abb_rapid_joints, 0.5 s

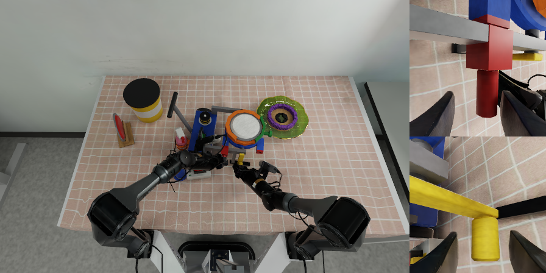R joints 45 90 -21 24 -31 39, 280 -90 59, 70 40 -59, -11 -76 -64, 45. L joints -34 92 -55 -55 29 7, 276 -7 121, 22 -64 -74, -9 -77 64, 41. Camera -42 36 947, 47 2 -88, 1 -100 -2
T_ROB_R: MoveAbsJ [45.0,90.4,-21.3,24.0,-31.1,39.4], vmax, fine, tool0;
T_ROB_R: g_MoveTo 44.7;
T_ROB_L: MoveAbsJ [-34.3,91.8,-55.2,-54.9,28.9,7.3], vmax, fine, tool0;
T_ROB_L: g_MoveTo 40.8;

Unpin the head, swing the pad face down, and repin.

T_ROB_R: MoveAbsJ [44.4,91.4,-21.6,23.5,-32.3,40.3], vmax, fine, tool0;
T_ROB_R: g_MoveTo 41.2;
T_ROB_L: MoveAbsJ [-35.0,93.2,-56.4,-57.7,26.8,10.4], vmax, fine, tool0;
T_ROB_L: g_MoveTo 39.6;
